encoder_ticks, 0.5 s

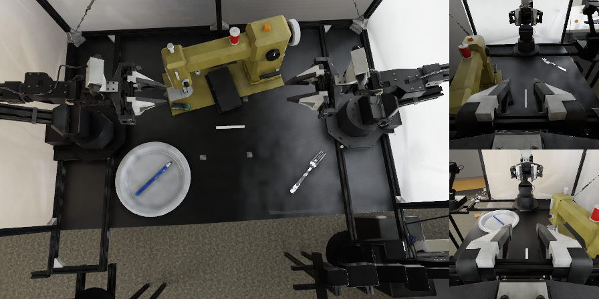R joints 0 -55 68 2 -10 -3, 0 -169 289, 0 100 -7, 100 0 0, 39. L joints 2 -53 63 1 2 1, 8 163 287, 3 -98 -20, -100 -2 -3, 34. Camera -294 10 895, 23 0 -97, -5 -100 -1
2051,1421,2826,2074,1939,2014,39,2066,1450,2763,2054,2076,2061,34

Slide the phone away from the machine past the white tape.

1982,1574,2759,1843,2150,2276,0,2063,1819,2494,2148,2476,2341,0
